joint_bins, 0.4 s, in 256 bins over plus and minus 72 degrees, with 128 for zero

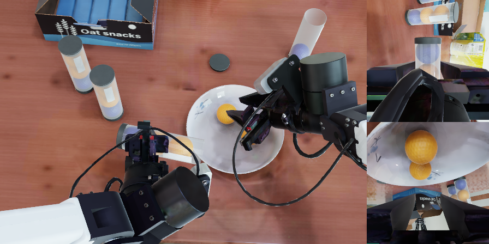R joints 18 96 50 0 -28 -17, 355 -83 83, 40 67 -63, -78 61 14, 37. L joints -66 87 47 -14 -53 46, 268 68 122, 87 4 -50, 50 -6 86, 41. Camera -3 6 741, 44 1 -90, 4 -100 1

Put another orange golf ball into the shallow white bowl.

122 118 88 190 87 127 104 128 128 128 128 128 128 0
